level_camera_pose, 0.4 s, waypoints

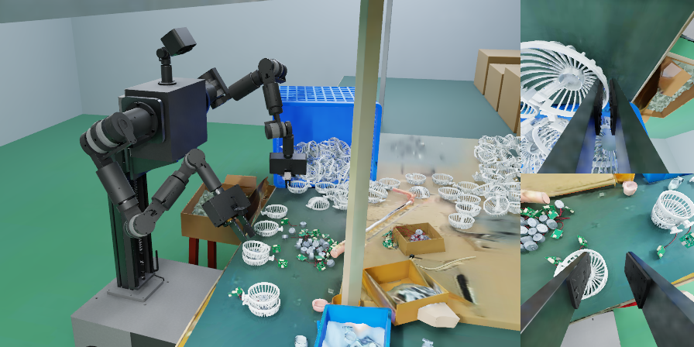R -42 738 1441, 55 76 -35, -53 0 -85, 37. L 122 804 2059, 3 94 34, -100 0 9, 6. Camera 856, 0 34 94, 100 0 0
R489684610555576465447500415037 L530701765503594534400500509006

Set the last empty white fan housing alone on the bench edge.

L521701752502594534400500505001
